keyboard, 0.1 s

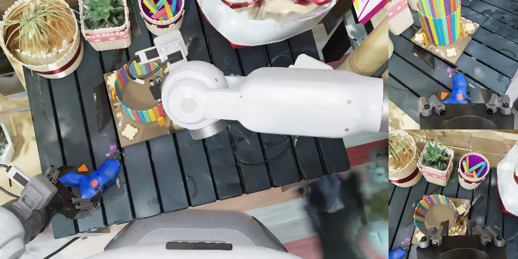R -48 1040 294, -16 92 36, 91 -1 42, 35. L -216 1136 103, 33 87 37, 75 0 -67, 75. Camera 1240, 0 98 18, 100 0 0

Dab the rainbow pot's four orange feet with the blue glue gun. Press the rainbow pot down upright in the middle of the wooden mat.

R> f1
